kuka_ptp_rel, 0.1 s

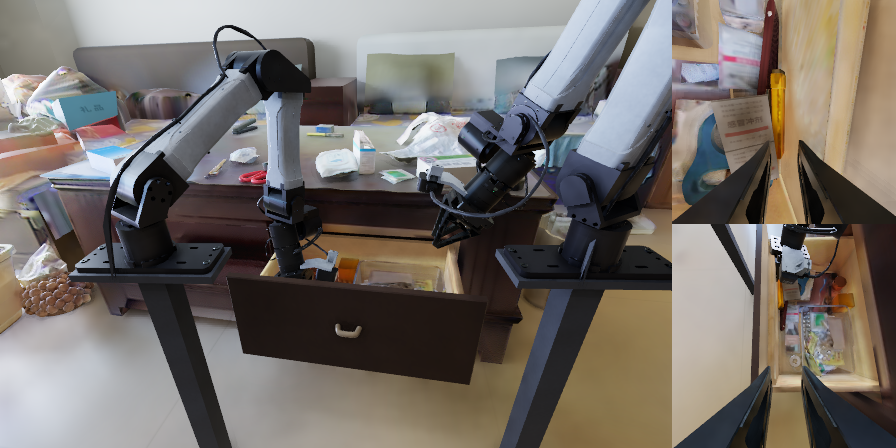R joints 28 80 12 -1 -28 -49, 144 -145 494, 7 56 -82, 99 -13 0, 33. L joints -33 150 53 -2 20 62, 174 129 297, -31 -21 -93, -95 9 29, 29. Camera -408 1 801, 89 7 -45, 6 -100 -3

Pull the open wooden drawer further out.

R: GRIP(33.4)
L: PTP_REL {A1 -0.02, A2 0.01, A3 0.02, A4 0.03, A5 -0.03, A6 -0.15}
L: GRIP(29.4)
